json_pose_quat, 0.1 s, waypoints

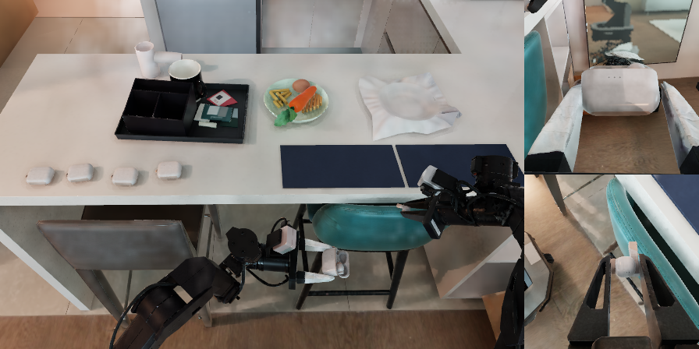R 451 -309 70, 42 62 -67, 85 -52 6, 23. L 338 -132 34, -7 -100 7, -100 7 1, 60. Camera 1 2 749, 62 1 -79, 4 -100 1
{"right": {"position": [0.451, -0.309, 0.070], "rotation": [0.177, -0.790, -0.458, -0.367], "gripper": 0.023}, "left": {"position": [0.338, -0.132, 0.034], "rotation": [0.538, 0.468, -0.496, 0.496], "gripper": 0.060}}

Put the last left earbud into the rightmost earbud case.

{"right": {"position": [0.405, -0.260, 0.080], "rotation": [0.190, -0.761, -0.530, -0.321], "gripper": 0.000}, "left": {"position": [0.339, -0.132, 0.035], "rotation": [0.537, 0.467, -0.495, 0.499], "gripper": 0.019}}
